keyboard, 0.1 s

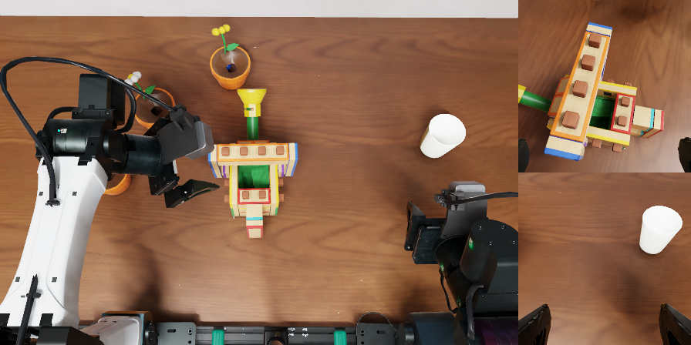R 279 678 182, -1 59 81, 100 0 1, 66. L -86 655 255, 75 64 17, 22 -1 -97, 90. Camera 901, 0 94 34, 100 0 0

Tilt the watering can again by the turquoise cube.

L> a12 f1 s7 q7 j2
